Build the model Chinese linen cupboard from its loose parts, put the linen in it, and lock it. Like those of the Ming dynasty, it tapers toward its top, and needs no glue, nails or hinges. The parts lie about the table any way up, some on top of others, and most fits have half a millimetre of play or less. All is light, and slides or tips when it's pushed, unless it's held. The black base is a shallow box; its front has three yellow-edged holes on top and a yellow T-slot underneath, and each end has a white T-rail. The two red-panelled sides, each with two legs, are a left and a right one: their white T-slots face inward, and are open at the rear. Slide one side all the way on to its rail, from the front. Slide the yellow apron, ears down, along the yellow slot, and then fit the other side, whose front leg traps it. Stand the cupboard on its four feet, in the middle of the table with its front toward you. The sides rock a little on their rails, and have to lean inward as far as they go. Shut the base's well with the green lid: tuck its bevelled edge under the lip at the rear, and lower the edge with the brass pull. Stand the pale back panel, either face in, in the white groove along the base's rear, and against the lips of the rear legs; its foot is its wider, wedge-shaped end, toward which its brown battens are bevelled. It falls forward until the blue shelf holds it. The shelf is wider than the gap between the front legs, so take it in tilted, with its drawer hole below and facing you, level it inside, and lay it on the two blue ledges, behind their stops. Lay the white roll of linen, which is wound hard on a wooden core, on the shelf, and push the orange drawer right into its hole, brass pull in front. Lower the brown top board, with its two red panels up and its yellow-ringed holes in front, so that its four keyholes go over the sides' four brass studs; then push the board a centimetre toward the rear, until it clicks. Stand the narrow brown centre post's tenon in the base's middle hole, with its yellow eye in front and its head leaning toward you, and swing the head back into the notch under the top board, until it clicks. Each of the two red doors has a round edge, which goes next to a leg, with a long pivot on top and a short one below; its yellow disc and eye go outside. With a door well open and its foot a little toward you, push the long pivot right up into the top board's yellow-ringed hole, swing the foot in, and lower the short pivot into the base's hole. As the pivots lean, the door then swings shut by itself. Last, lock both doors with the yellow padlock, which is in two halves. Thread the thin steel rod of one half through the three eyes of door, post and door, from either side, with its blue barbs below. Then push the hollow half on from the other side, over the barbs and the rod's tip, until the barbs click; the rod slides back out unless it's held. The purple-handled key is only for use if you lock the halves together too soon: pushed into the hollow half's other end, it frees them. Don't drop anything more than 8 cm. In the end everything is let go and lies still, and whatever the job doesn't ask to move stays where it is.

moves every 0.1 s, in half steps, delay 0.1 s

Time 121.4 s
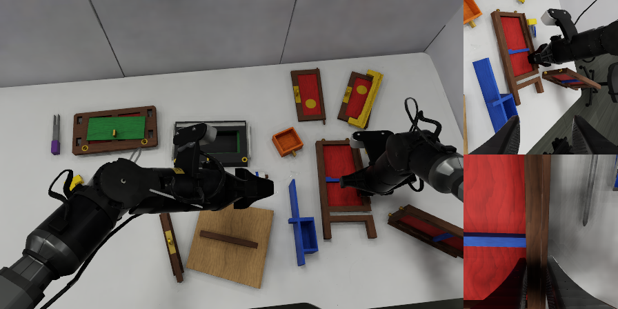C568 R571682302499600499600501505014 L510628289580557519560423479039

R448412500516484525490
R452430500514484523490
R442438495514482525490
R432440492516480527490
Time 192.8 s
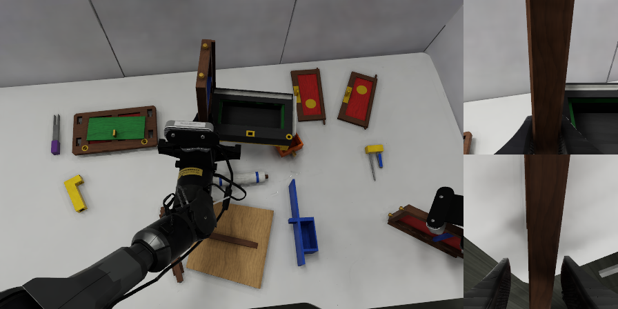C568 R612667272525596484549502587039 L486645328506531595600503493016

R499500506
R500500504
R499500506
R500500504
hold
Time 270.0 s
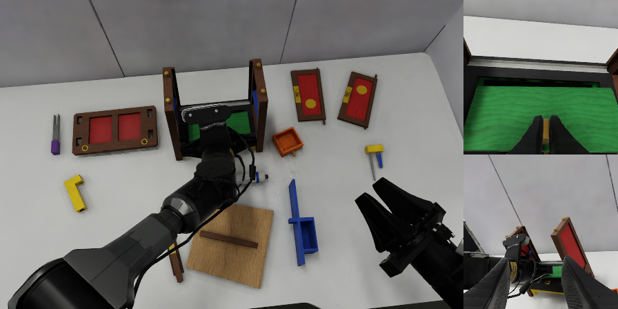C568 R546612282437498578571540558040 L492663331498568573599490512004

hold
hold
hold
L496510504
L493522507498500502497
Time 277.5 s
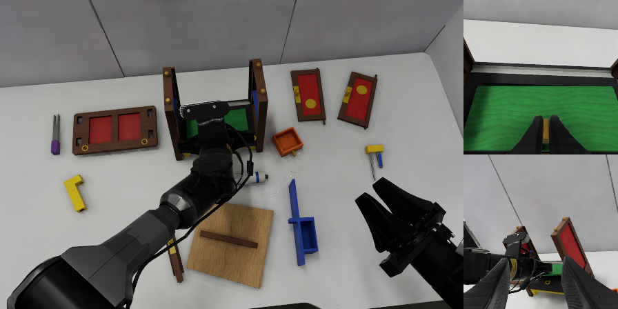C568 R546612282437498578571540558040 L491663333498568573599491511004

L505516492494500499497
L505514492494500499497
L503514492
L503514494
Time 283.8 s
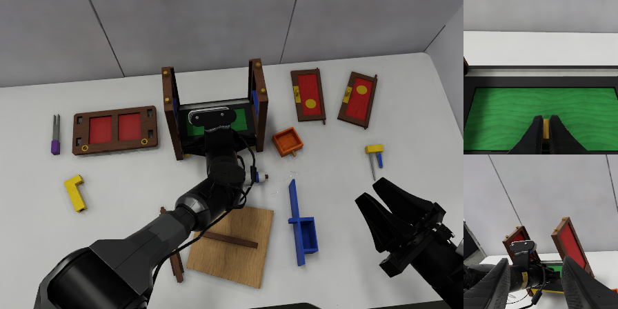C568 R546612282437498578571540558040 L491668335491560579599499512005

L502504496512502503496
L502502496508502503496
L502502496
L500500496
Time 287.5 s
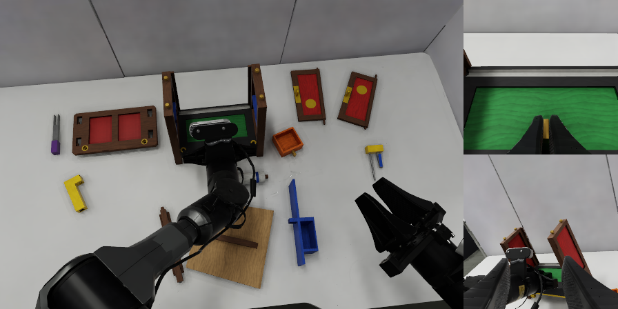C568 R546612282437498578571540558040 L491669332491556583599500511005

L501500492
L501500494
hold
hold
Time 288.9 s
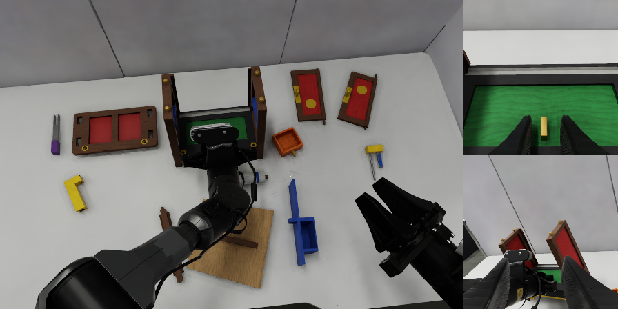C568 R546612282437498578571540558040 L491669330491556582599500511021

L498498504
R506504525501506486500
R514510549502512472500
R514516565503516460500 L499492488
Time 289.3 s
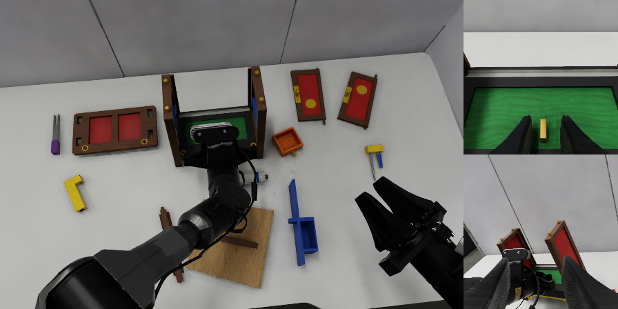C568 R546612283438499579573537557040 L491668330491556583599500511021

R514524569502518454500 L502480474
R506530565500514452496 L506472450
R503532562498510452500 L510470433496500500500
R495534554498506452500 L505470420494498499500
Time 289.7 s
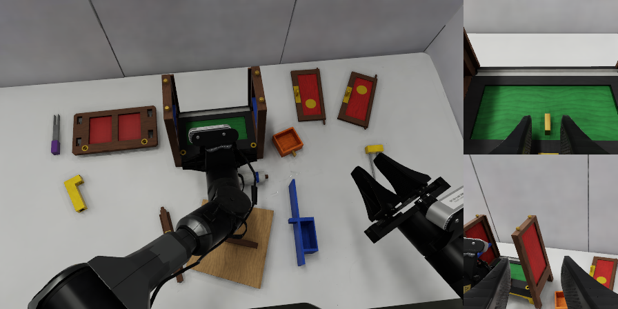C568 R547616294446513583584517552038 L491665326490555583599501512021

R490534549496502453500 L495472413492494499500
R491526535497502466500 L492478431494494499500
R485528535495500465500 L475488444488484495500
R479534536493498461500 L458496452483474490500
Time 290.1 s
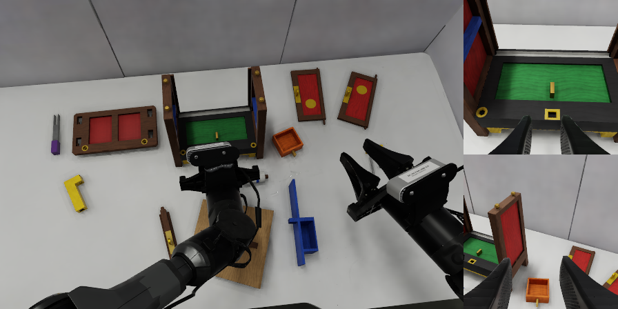C568 R546622301452527583586498551037 L491660315487558580599500516021

R473542538492494455495 L452504450475468486500
R473546536490492453495 L452512448471468485500
R471550532488492453495 L458518448467470485500
R469552529486492453500 L462524449465472485500
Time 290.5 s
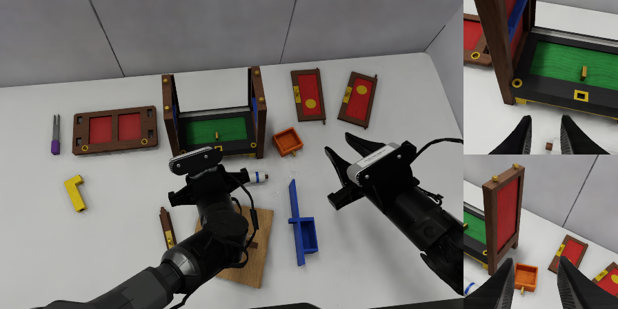C568 R542628306456540580582482554033 L485659309480567572595495531021

R472554524484490452500 L472526447463474483500
R472556518484490454500 L482526448464476479500
R475558512482488456500 L494522449462478477505
R477558506480488456500 L502520452464480475505
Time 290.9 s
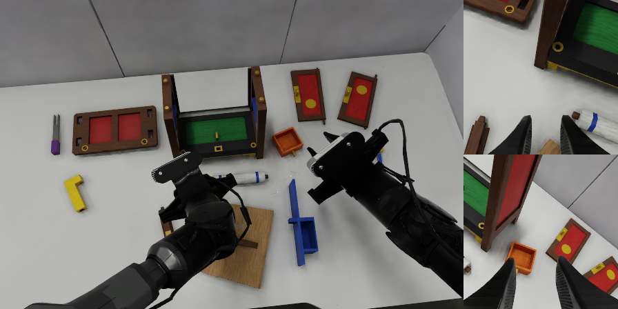C568 R537636310465557574572466561031 L479663301477581553588495547021

R480558498478486458500 L510518455464484473500
R483556492476486458500 L514518455464486471500
R487556487475486460500 L522516460465486469500
R489554483473486462500 L525514462467486467500
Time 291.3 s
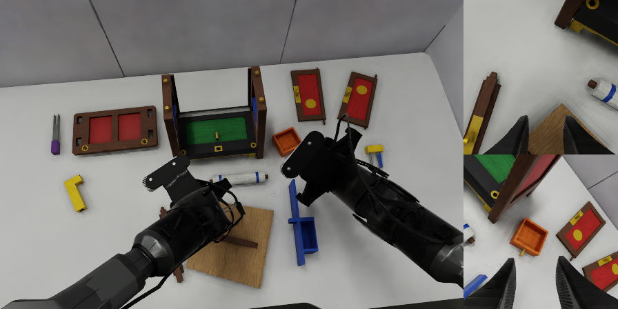C568 R533646310475573564558458570031 L479667293484593533581494558026

R492552475471484463500 L531510467469488465500
R495550469471484463500 L533510471471488465500
R495546463469482465500 L536506477471488463500
R497544460467482465500 L536504483473488462500
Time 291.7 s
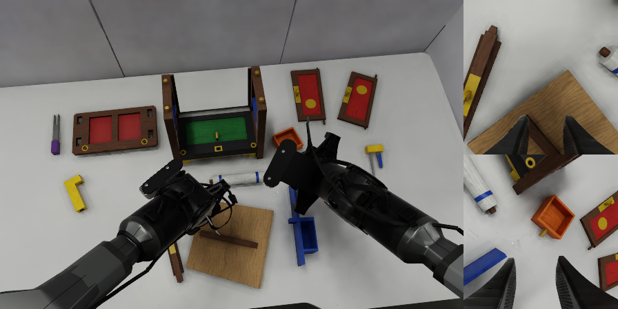C568 R531656306488587548540460583031 L483669287502599512574491567026

R498538456467480467500 L531506487473488462500
R498536450465478469500 L529512490473486462500
R497532446464478473500 L522516496475484462505
R497530444464476473500 L516518499475482462505
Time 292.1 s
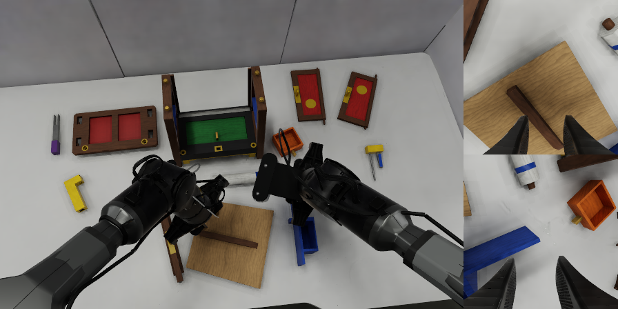C568 R531662299500595530524470593031 L487669285523597498565486574027

R493524441464474475500 L502524498475480464500
R491522441464474477500 L492532495473478468500
R489518439464472479500 L479538486468476471500
R487516437464472479500 L470542477466476475500
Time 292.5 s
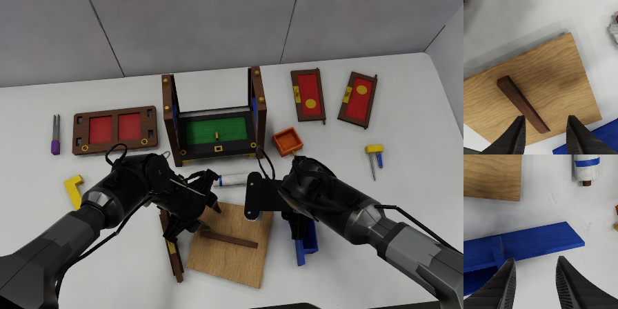C568 R529666291510599513507487599031 L488672286543590490553484583030

R490510457473480486500 L465538467464476477500
R496504476485490493500 L467532463468478479500
R499502490494496497500 L477524466473484484500
R500500496 L485514469475482482500
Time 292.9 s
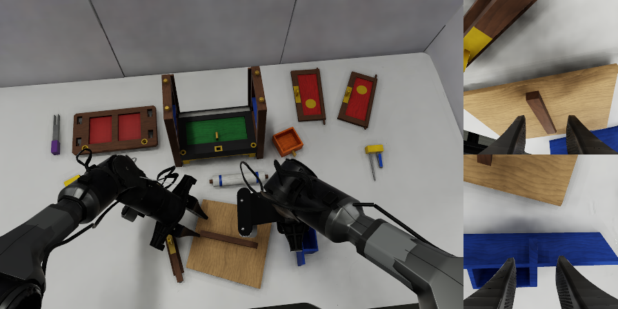C568 R527668285516599501496499600031 L482676283554582482541492591030

L488506471476480480500
L492506475479484482500
L497502488485486485500
L500498498491488487500
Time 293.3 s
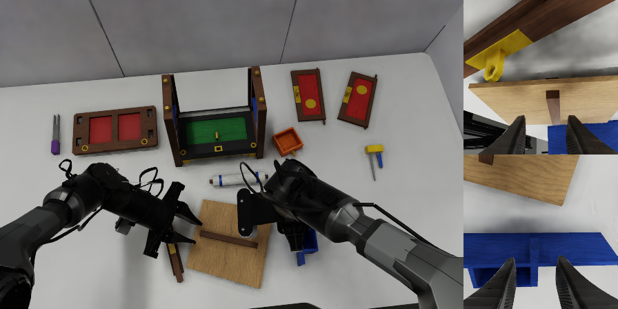C568 R528668284516599501495500600031 L480676279565573480531499595030

L504496500493488487500
L504496502495488488500
L504496502495486488500
L504498500495490490500
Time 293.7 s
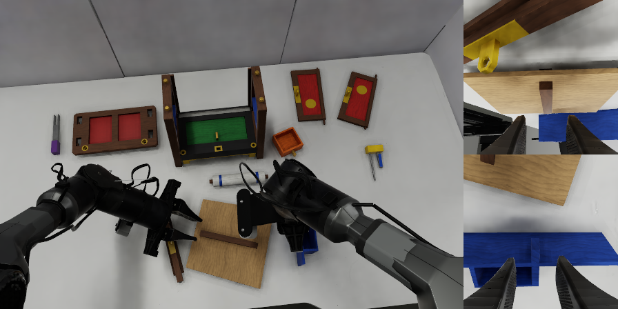C568 R528668284516599501495500600031 L480674281571568483525498597030

L502502496495494494500
L501504492494498497500
L501508490
L501508490
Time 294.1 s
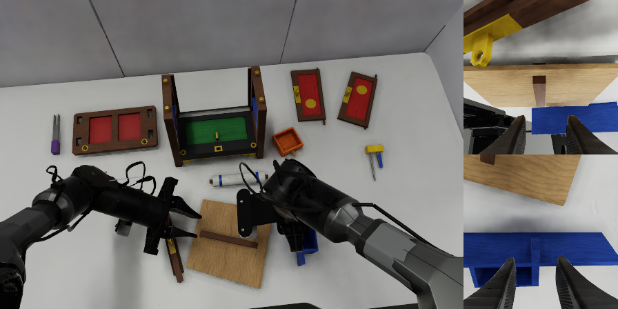C568 R528668284516599501495500600031 L480673282574565485521498598030

L501508492
L501506494
L500504496
hold
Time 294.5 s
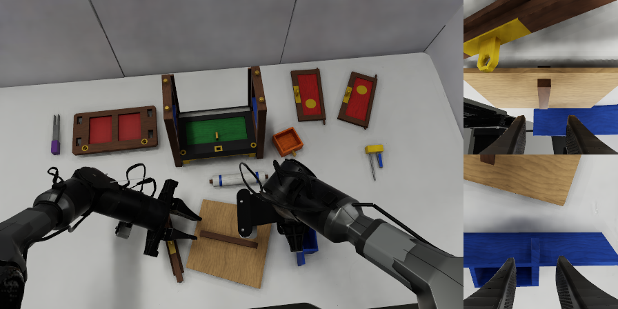C568 R528668284516599501495500600031 L480674281574565484521500598030

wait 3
R506514503500502498500 L510514497
R508526505 L516526495
R510532505 L521534494
R510530505 L516530497
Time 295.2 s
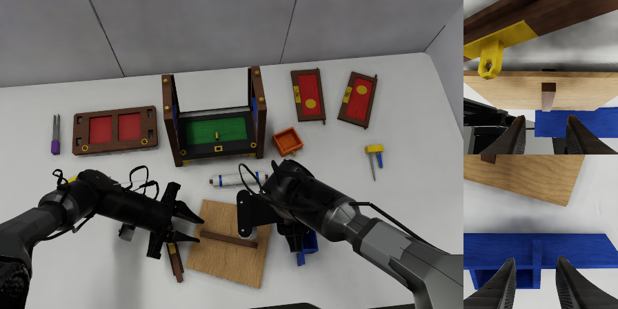C568 R528670284518598499495502600031 L482676279575564483521501598030

R510528505 L514526501504498504500
R510524505 L512522503504498504500
R510524505 L510522503504500504500
R512520505 L508518503
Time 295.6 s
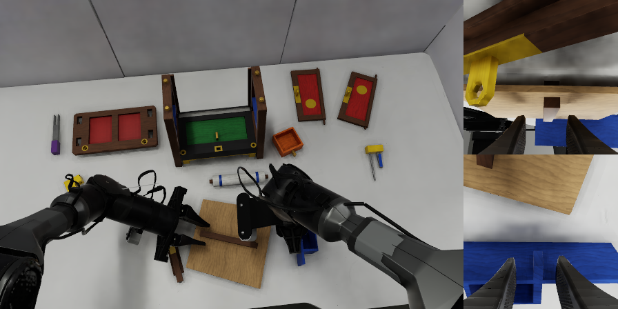C568 R528673284517599499495501600031 L484680278575564483521502598030

R510520505 L508514505
R508520505 L507510507
R508522503 L509510509506500501500
R508516503 L505508508
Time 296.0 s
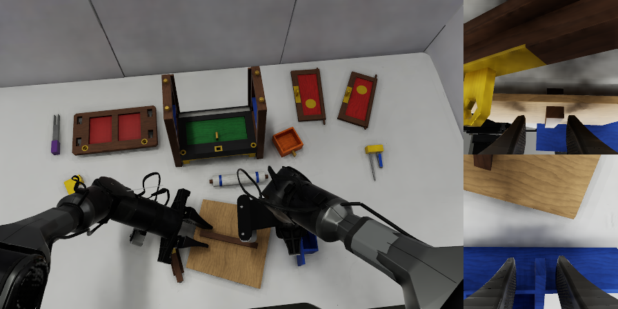C568 R528676283517599499495502600031 L486682278575564482522502598030

R508510503 L503506510
R508506505 L501504510
R508506505 L499504508
R508506505 L499504508
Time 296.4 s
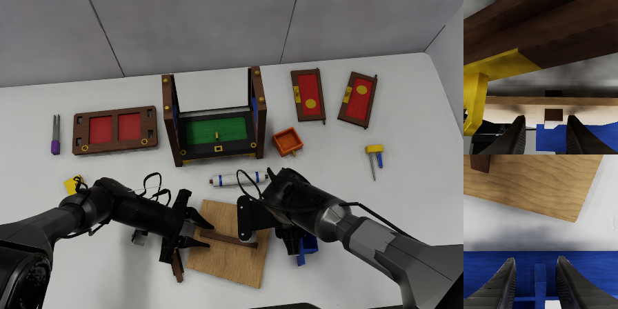C568 R528677284516599499495502600031 L486682278575563482522501598030

R506504503 L499504508
R504502502 L501502508
L501500506
L502500504
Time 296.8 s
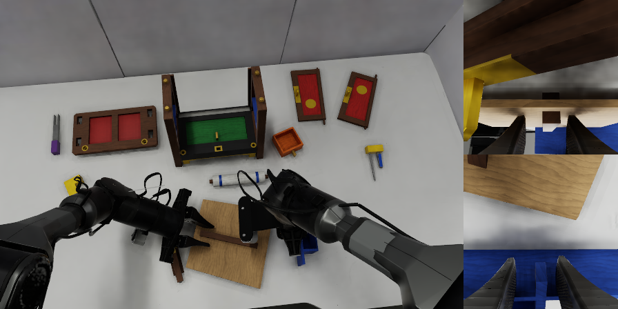C568 R529678284517598500495501600031 L486683278575564483522500598030

hold
hold
hold
R500500500500500500470 L500500502500500500470
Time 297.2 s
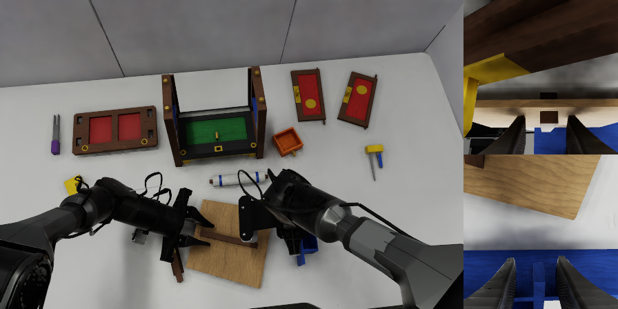C568 R529678284517599500496501600031 L486683279575565484522500598030

R500500500500500500470 L500498502500500500470
R500500500500500500484 L500500500500500500484
R500500500500500500494 L498500498500500500489
R500500500498500500494 L498500498500500500489
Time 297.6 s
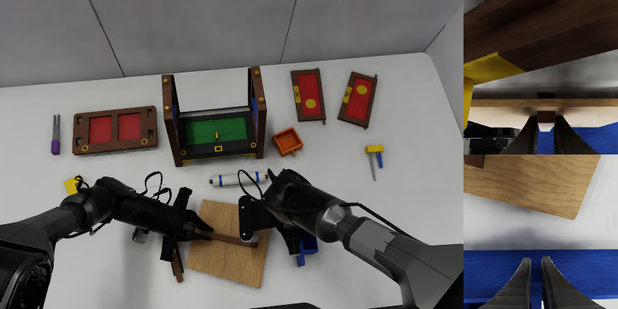C568 R529678284517599500496501600008 L486683279575565484522499598012

R500500500498500500494 L500500498498500500489
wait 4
R498474500
R496450500500500502494
R499434494497504510494
R499424490497512516494
R499436484492520525494 L500476498
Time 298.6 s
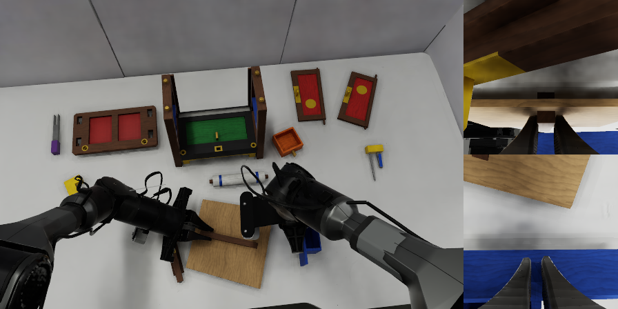C568 R529673284517598499496502600008 L486683279575565484522499598012

R500448480489526531494 L500452496
R500456482489528535494 L504432494508508503490
R500460480489528537494 L509416493514514503490
R495460486493528540494 L517426489521524508490
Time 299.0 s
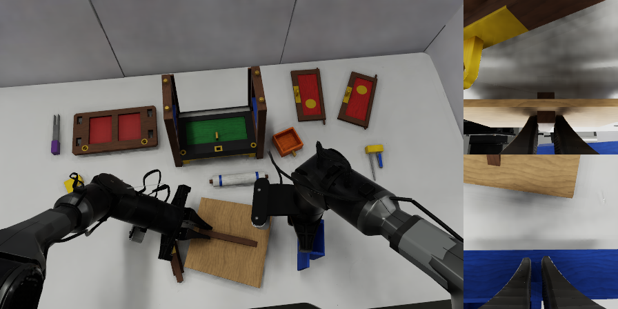C568 R530664282500600491512509599008 L486677279573566484522499598012

R491458489497528540494 L521438490527528510490
R490454497499530540494 L521448488531532513490
R490452503501530540494 L519454488533532515490
R491450507503530540494 L517458491535532515490
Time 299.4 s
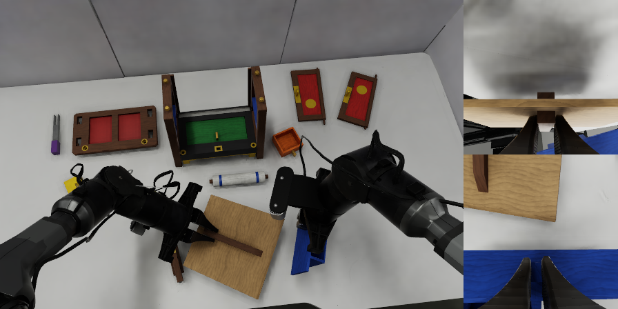C568 R531659280481598488524516596008 L489669277567572482535490593012

R491448509505530541494 L514460495537532515490
R493446511507532541494 L512462499537530515490
R493444515509532541494 L512464501539530517490
R496440520511532539494 L510466503539530517490
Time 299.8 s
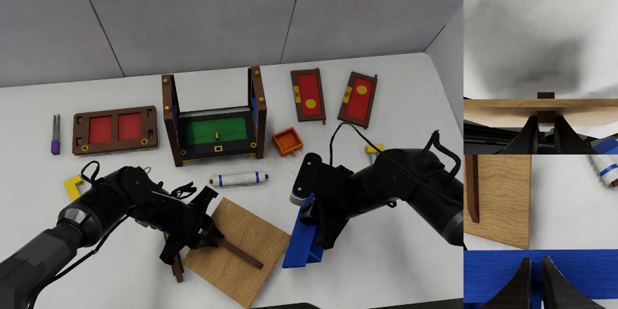C568 R531651282457590494538524589008 L492664274556581483556479580012

R498438522511532539494 L508466505539528517490
R502436524513532537494 L505466508539528515490
R506434525513534537494 L503464512541528516490
R510432527515534535494 L503464516541528516490
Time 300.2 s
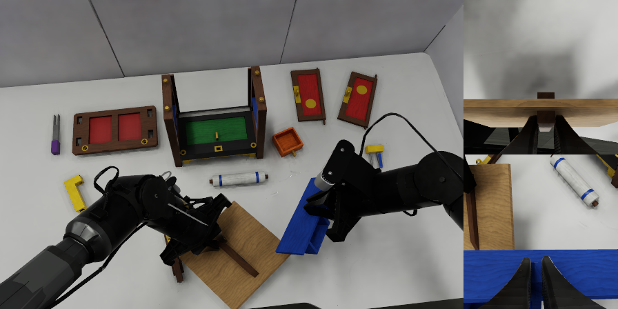C568 R532643285440580507549529582008 L493661273544589488572473564012

R514430529517534536494 L502464520543526516490
R518428530519534534494 L502462524543526516490
R520426528519534534494 L502460526543526516490
R524424528521534534494 L501458532545526516490
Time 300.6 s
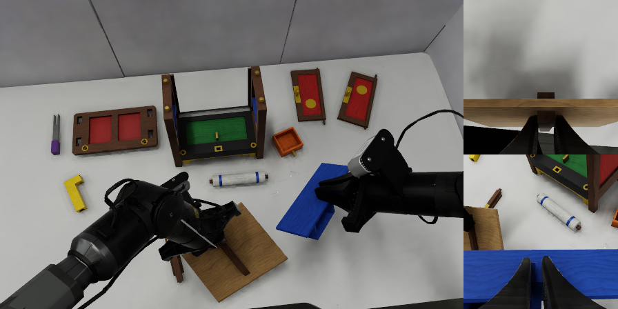C568 R535633289430567525558534574008 L492658274533594498584472546012

R528424526521534532494 L499456534545526514490
R534422525523534532494 L501454538545524514490
R538422523524534530494 L501450540545524514490
R540422522526534528494 L504446545547524514490
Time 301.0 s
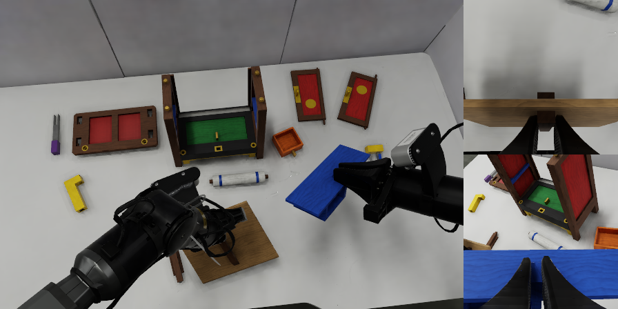C568 R541623293426551545566537566008 L491654277523597512593475527012

R542422520526534528494 L504444547547524512490
R529444513518524520494 L506442549547524512490
R514466505511514511494 L506438551547524512490
R504484500506506504494 L508434553549524512490
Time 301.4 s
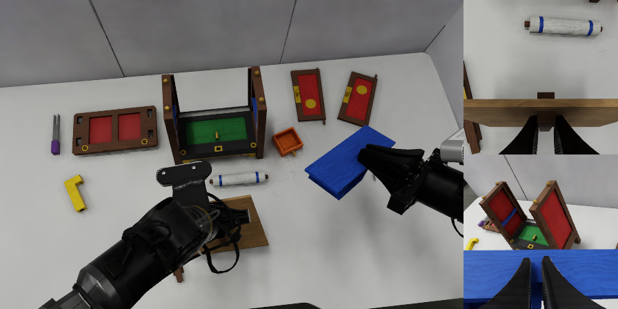C568 R547613297429536561571539559008 L491649282515594529598481509012

R500490498 L509432555549526510490
R500490498 L513430557549526510490
R500488498 L515428561547526510490
R500490500 L514432569545522510490
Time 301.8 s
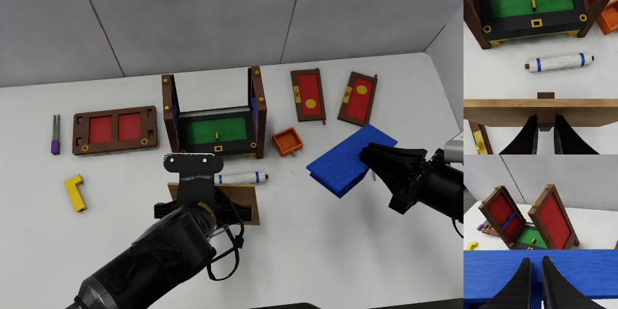C568 R547613297430535562571540558008 L490643288511589545599490495012

R500494500 L512438571539520509490
L511450559532516507490
L508468553520510502490
L504482549512506499490
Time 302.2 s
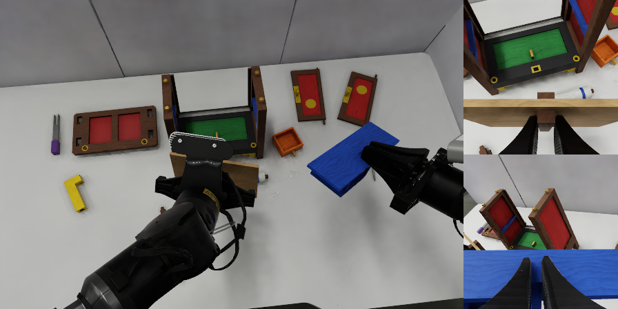C568 R547612297430534563572539558008 L491636298510579560599500484012

L504486545508506497490
L505486539506504497490
L508484529506504495490
L512484525506504495490
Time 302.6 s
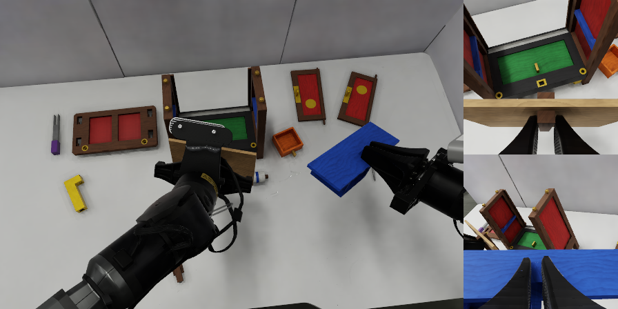C568 R547612297430534563572539558008 L490636303509578561598502483012

L512484523506504495490
L512486525506504495490
L512484527506504495490
L512484525506504495490
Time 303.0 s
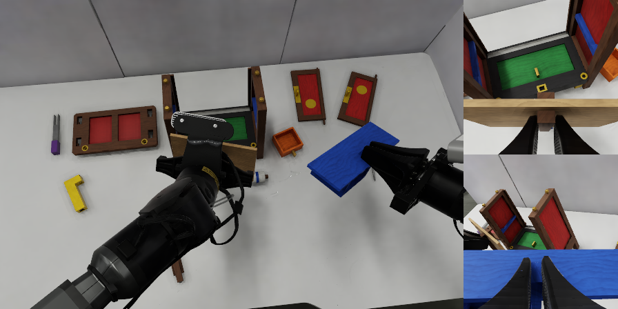C568 R547612297430534563572539558008 L491637306509578561598502483012

L510482519507504493490
L511482515507504493490
L509482511506504495490
L509482511506504495490
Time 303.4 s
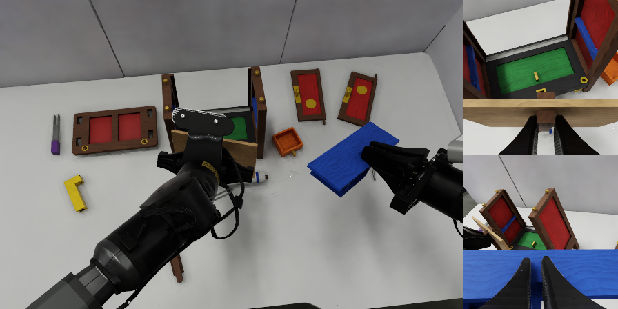C568 R547612297430534563572539558008 L491637307510578562598501482012

L509482511504504494490
L509482511504504494490
L507484509504502496490
L506490504
